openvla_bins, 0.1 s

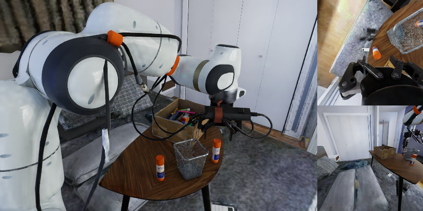R 221 127 767, 3 89 45, -98 -5 17, 88. Camera 570, -2 -89 -45

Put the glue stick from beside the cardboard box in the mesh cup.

128 129 128 128 128 128 243
